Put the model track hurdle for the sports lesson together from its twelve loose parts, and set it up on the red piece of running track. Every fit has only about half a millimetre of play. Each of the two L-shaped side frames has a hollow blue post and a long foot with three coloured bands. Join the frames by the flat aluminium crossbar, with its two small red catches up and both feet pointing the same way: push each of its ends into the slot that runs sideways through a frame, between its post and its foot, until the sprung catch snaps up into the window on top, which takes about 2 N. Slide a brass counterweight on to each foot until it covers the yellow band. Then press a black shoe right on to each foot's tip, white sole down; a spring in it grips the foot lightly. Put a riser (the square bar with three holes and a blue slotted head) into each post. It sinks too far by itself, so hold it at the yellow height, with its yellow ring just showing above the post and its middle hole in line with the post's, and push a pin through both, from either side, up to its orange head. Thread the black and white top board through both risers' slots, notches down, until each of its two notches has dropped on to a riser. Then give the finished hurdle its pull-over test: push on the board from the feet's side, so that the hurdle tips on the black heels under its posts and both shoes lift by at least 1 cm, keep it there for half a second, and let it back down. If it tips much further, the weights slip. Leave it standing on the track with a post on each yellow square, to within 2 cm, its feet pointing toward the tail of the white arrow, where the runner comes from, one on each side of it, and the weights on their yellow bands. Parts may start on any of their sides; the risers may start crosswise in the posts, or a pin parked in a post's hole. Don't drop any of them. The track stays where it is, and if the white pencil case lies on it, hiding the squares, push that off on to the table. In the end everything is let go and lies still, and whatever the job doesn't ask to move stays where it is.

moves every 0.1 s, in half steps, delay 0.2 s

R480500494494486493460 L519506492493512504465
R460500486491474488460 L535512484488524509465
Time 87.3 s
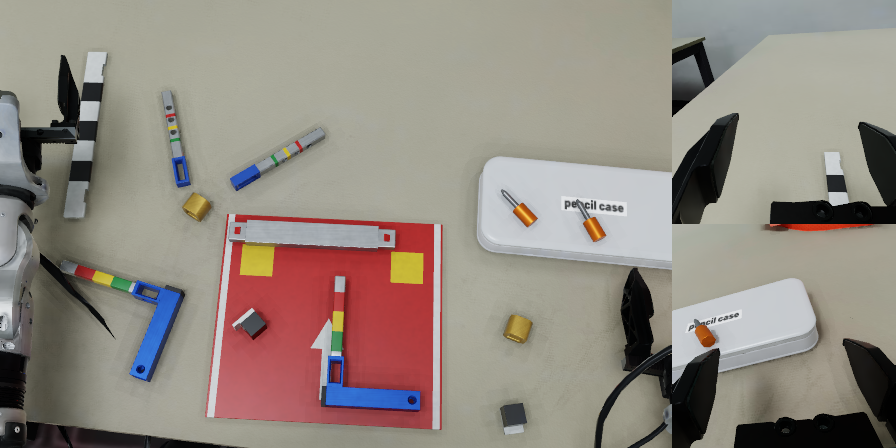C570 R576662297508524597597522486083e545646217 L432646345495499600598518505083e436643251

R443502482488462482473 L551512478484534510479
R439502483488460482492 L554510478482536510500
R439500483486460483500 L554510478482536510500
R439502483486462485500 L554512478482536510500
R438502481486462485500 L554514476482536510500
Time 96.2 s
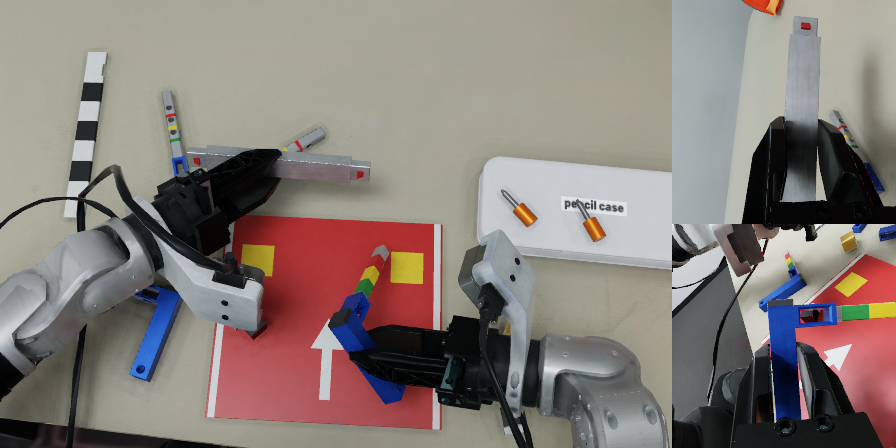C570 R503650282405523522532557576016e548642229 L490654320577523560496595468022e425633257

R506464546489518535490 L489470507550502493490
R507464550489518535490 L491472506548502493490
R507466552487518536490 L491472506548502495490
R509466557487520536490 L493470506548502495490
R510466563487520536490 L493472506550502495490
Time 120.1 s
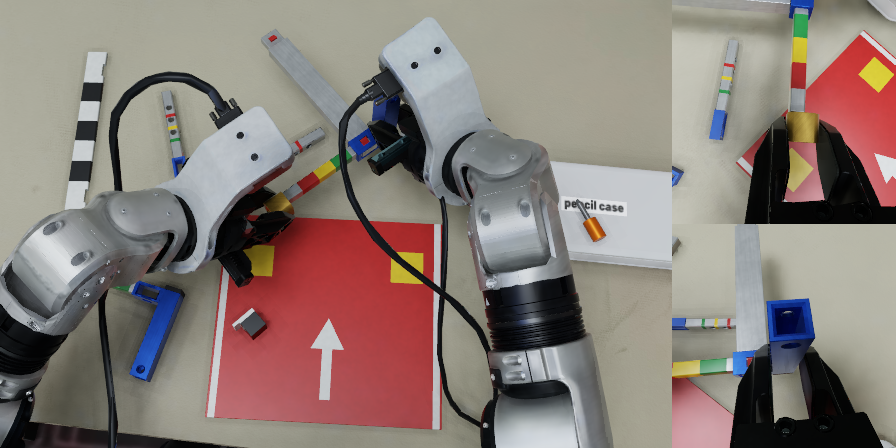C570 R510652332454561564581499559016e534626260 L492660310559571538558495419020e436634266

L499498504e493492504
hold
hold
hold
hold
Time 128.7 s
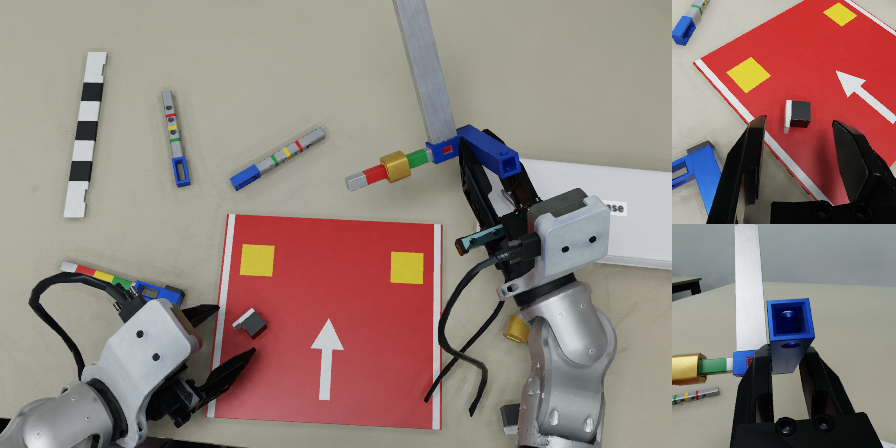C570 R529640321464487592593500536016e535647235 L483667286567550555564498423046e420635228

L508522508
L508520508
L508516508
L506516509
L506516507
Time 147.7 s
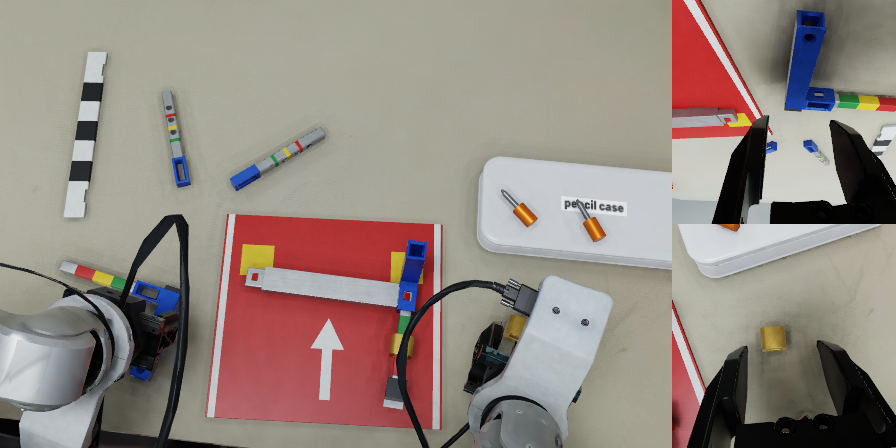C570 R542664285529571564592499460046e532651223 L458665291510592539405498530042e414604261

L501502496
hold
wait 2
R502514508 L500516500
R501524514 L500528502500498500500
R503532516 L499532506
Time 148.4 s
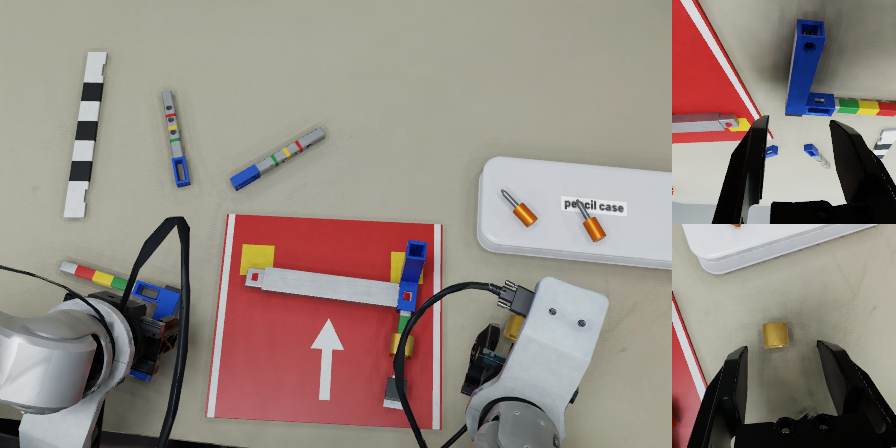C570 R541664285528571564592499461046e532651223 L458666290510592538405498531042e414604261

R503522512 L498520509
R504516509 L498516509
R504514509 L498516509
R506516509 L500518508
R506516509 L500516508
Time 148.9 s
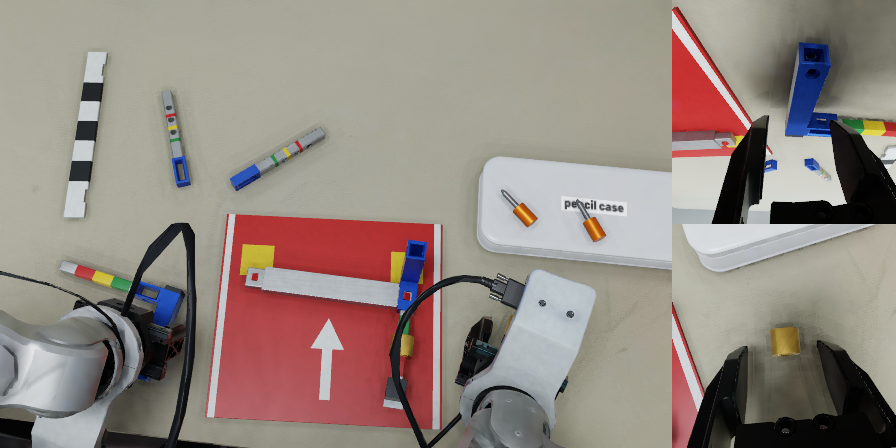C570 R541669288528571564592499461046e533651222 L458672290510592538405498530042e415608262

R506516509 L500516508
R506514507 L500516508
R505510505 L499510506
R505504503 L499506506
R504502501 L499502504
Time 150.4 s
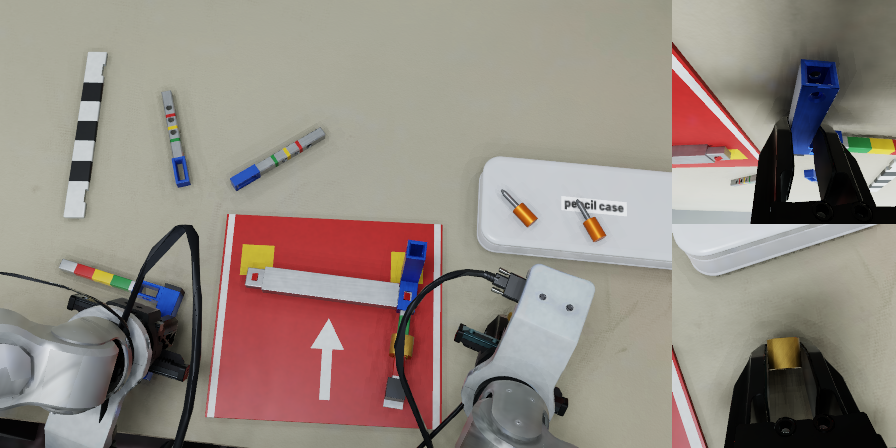C570 R542672290528571565592500461020e535650221 L459676292509592539404497529016e416611262

R500492498 L501480504500498498490
R500482498 L503458505499498496490
R502472502 L517444521494492483490
R500464508 L530444534489486470490
R517462513509490502490 L537450545485480460490
R531464511511484502490 L536452549485476458490
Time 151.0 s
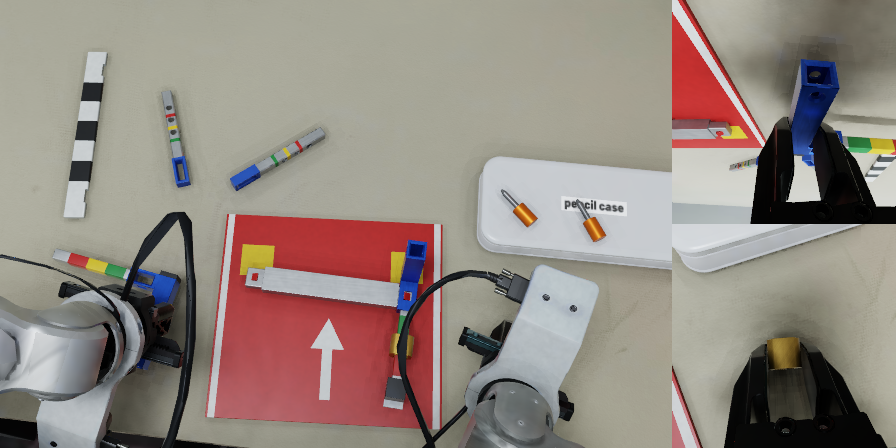C570 R543671289530572563592497460020e535650222 L460670294513592537404503527016e416607263

R544468513513478501490 L536452551486476458490
R540472514511478504490 L535450554486476458490
R540476516511480504490 L537452553486476458490
R536476516511480504490 L538452553486476458490
R533476517513480501490 L538454553488476458490
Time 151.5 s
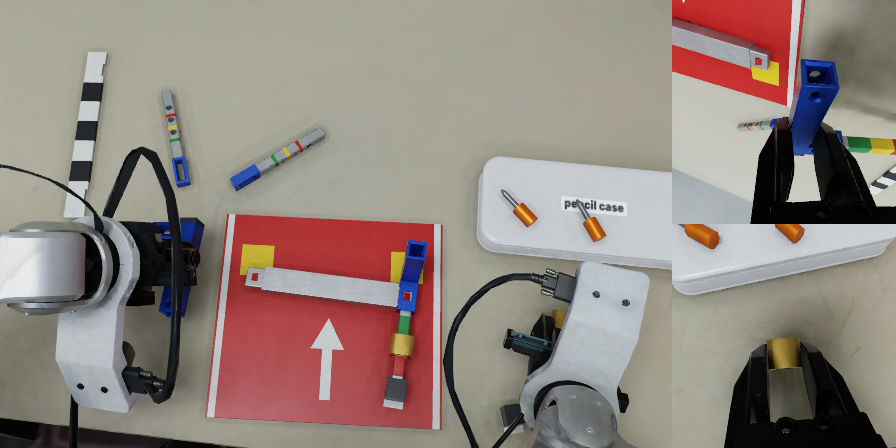C570 R551666290521570569596498472020e545646221 L468662303534589531406533509016e417604265

R529474520513480501490 L538452553488476458490
R519474522511482502490 L538454553486474458490
R513476522511480502490 L540454552486474458490
R505474521509480502490 L540458550487472460490
R505470523510480500490 L540460549487472460490
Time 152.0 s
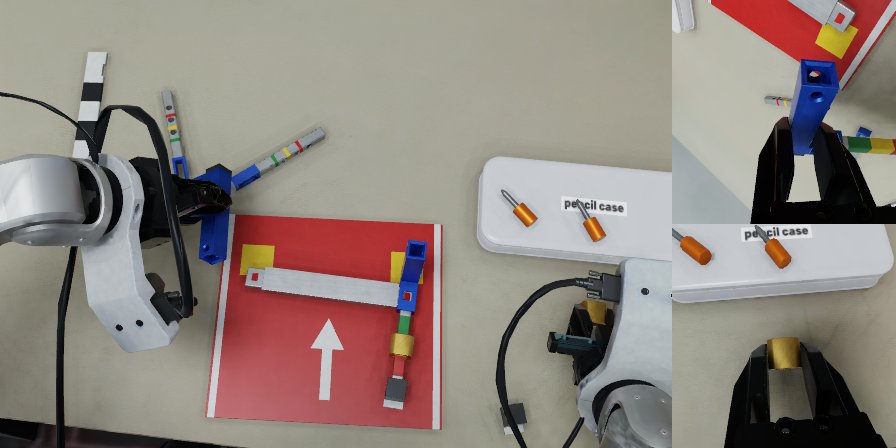C570 R556664292509568573599500488020e554639218 L476656311552580528419557488016e420607268

R501474522508480498490 L540464549485468460490
R501472524510480498490 L539468547483468461490
R499472525508480498490 L541470544483468463490
R501470524508478498490 L541472544483468463490
R501470522506478499490 L539474545481468463490
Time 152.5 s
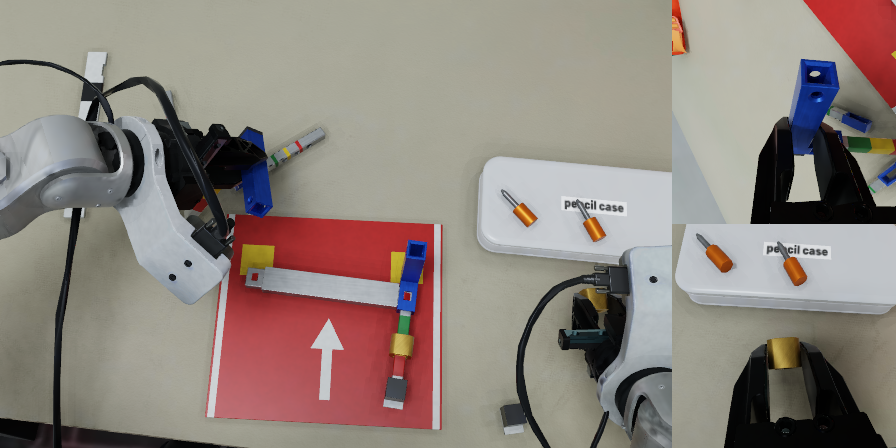C570 R556662294497566575600500504020e558634219 L485653318565570530441571463016e424611272

R501470522506480499490 L538474543481468463490
R497470523506480499490 L536476543480468466490
R497472521504480499490 L538474543482468465490
R491472523503480497490 L538476543480468466490
R485472524502480498490 L538472543481468463490
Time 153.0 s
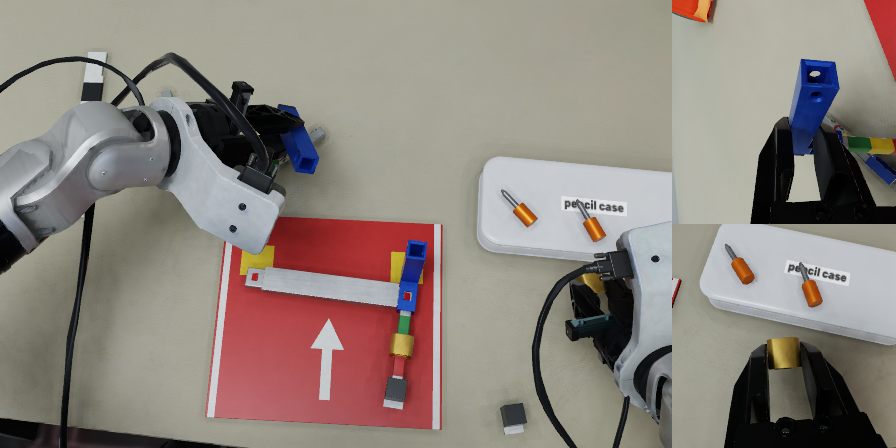C570 R554659297485567573598500520020e561629222 L494652325573559535468574440016e430617274

R477472524502480498490 L536472543480470464490
R474474522500480498490 L536472543480470464490
R466476522500480498490 L538472541478470466490
R463474525500480498490 L537474537478472466490
R456474524498480498490 L536474531476472466490
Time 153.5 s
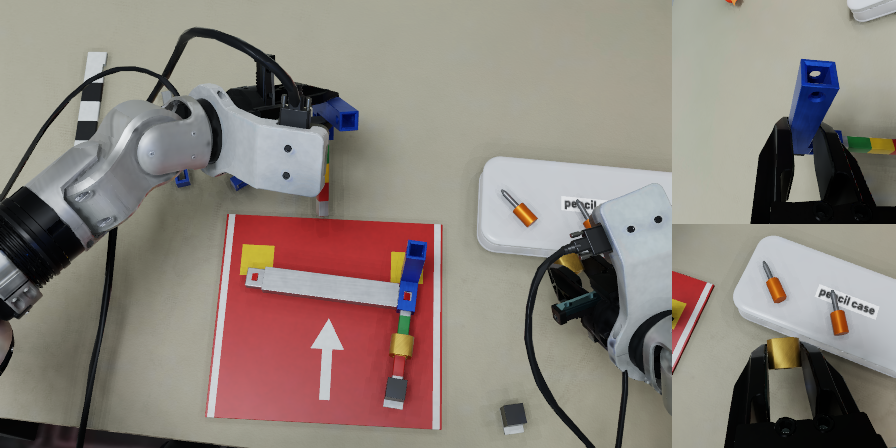C570 R548657301474569567593500536020e562626228 L503652331577549541499565424016e438621276

R452476525498480498490 L535474527474474467490
R455478527498484498490 L535472521471476470490
R459480528498486498490 L536474516471478470490
R476482522500492500490 L525476513481484480490
R487484523 L524476507479486480490
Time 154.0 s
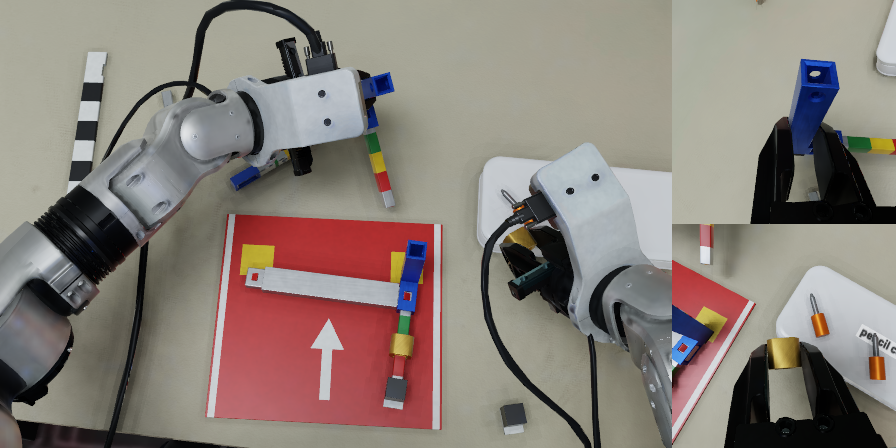C570 R537654305465572559587501550020e560624237 L512651335578543546526544414016e446624277

R490482529 L528474506477486479490
R490478529508500500490 L529474502481490480490
R500478520508502500490 L525476503482490482490
R503478516508502500490 L523474501482490484490
R503476514509500502490 L528474498480492482490
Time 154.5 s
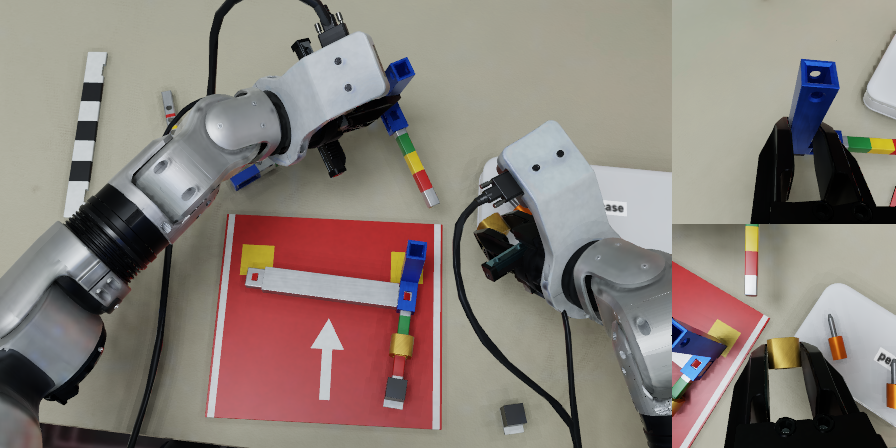C570 R533655308463574556585502553020e558623242 L516650335578543546540523411016e451624278

R503476514509500502490 L521474501489494486490
R503476514509500502490 L521476501491494486490e518502500
R503478512506502501490 L521476501489494486490
R502484510 L523476501486494485490
R501492504 L517480502485492487490
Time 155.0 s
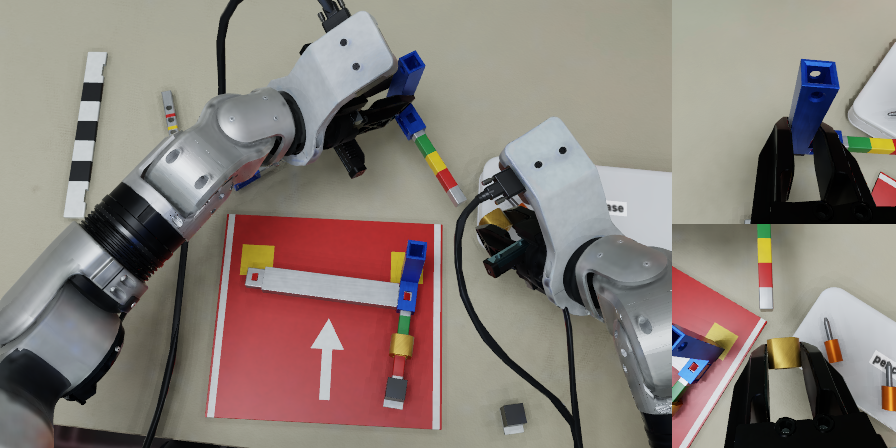C570 R533654309463573558585501553020e558623242 L520649334578542545547507412016e454625278

L518476500493496489490
L515474501500500492490
L513474501505502495490
L513474501505502495490
L513474501505502495490
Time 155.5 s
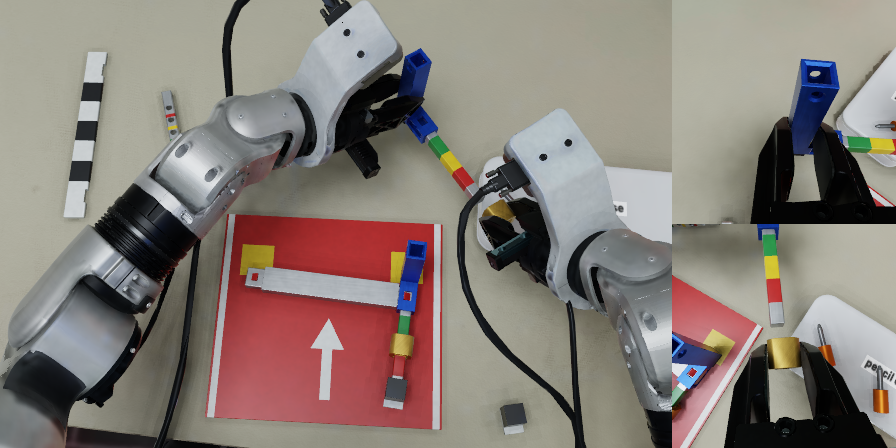C570 R533652309464572559585500552020e558623242 L521650333578543545551497414016e456625277

L513474501505502495490
L510480500503502495490
L508486500
L504492501
L502496500
hold
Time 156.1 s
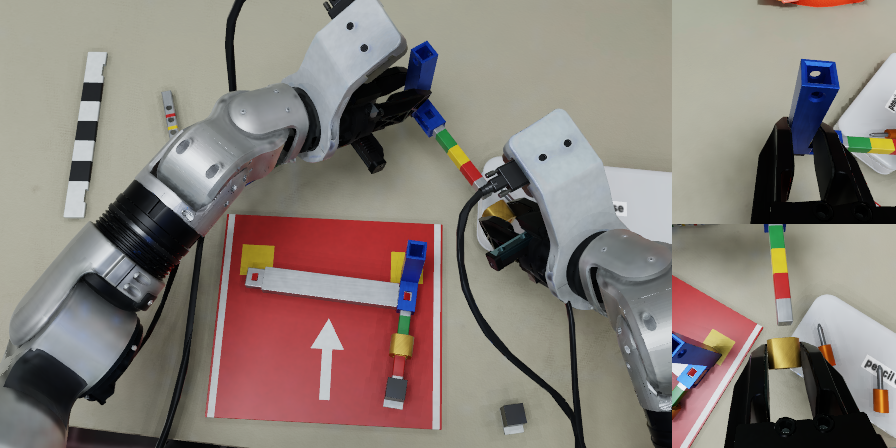C570 R533652309464572559585500552020e558623242 L523647334579541545551497414016e457625278

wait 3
R501494504
R502488508500500502490
R502490508
R501498504
R499502504
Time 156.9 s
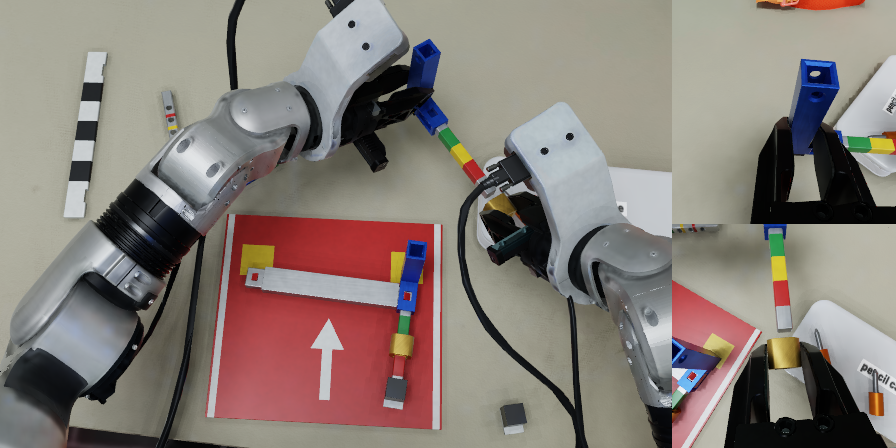C570 R533651310464572560585500552020e558622243 L523646334580540545551497414016e457624278

R497502505
R497502503
R499502504
R497502507
R498502509
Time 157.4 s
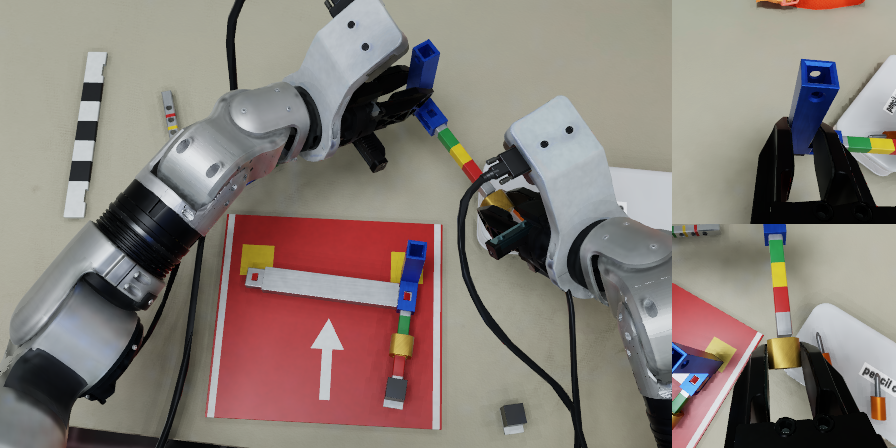C570 R533651311463572559585501552020e557622244 L523646334580540545551497414016e457625278

R497502507
R501502504
hold
hold
hold
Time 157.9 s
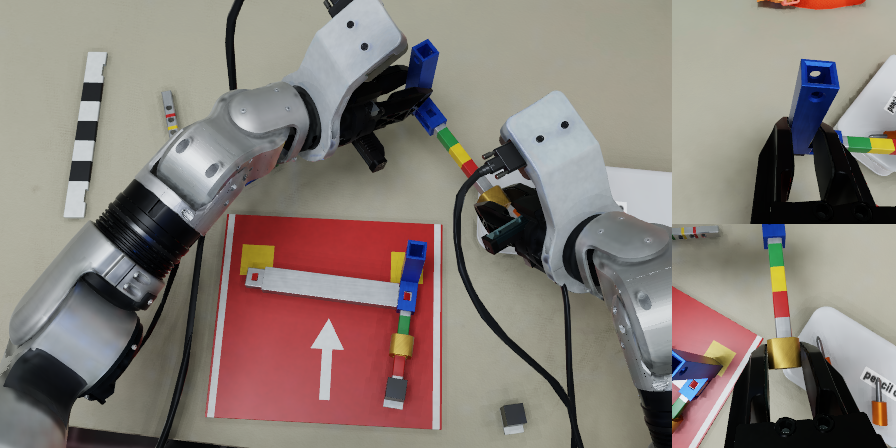C570 R532651312463572559585501552020e557622245 L523646334579540545551497414016e457625278

R499500504
R496500509500498502490
R492500512
R491500514
R491500514
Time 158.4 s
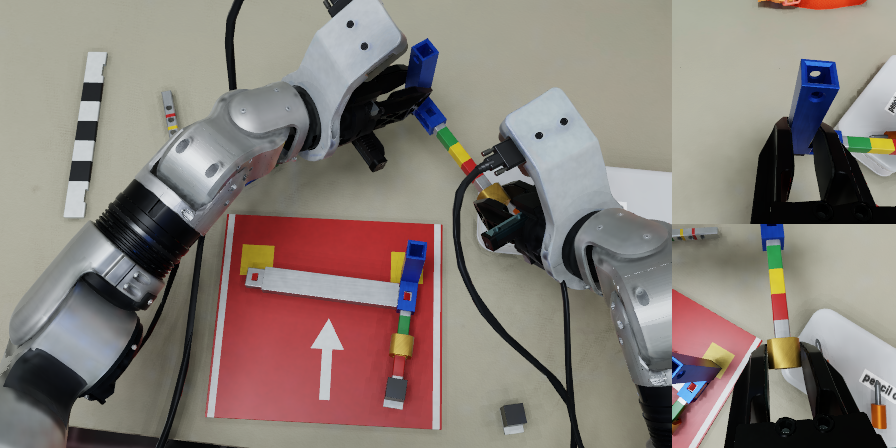C570 R532651313463572559585501552020e556622246 L523646334579540546551497414016e457625278

R491500514
R491500514
R494500510
R492500510
R492500512
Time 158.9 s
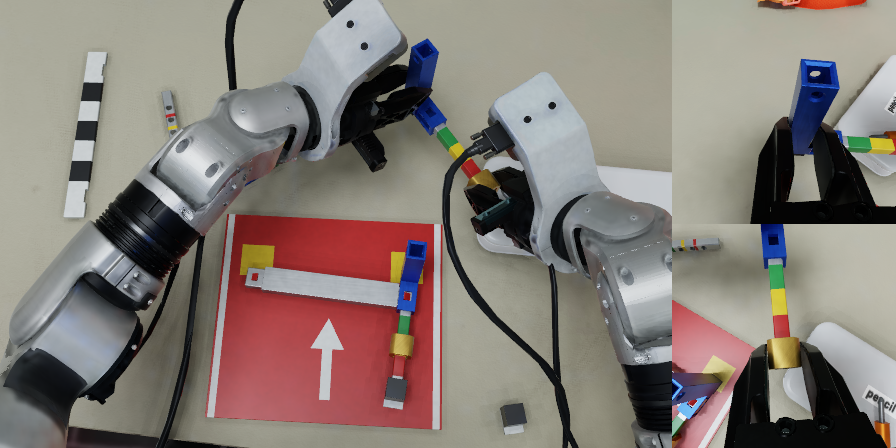C570 R530651316462571559585502552020e555621248 L523646334579541546551497414016e457625278

R491500514
R491502514
R491502514
R494500510
R494500510
